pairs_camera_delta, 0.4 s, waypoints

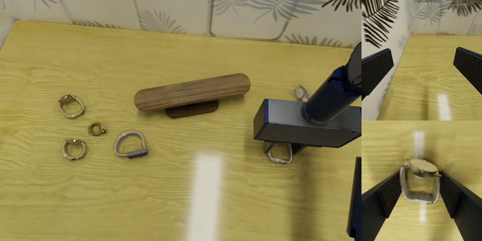R 219 59 555, 4 40 92, 99 10 -9, 48. L -459 19 472, 10 -71 69, 99 5 -9, 86. Camera 561, -5 -39 -92

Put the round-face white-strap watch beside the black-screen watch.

R: position x=-1 y=-9 z=-21 rotation rx=+0.5 ry=+0.1 rz=+0.0 grip=-7 | L: position x=+1 y=+2 z=+1
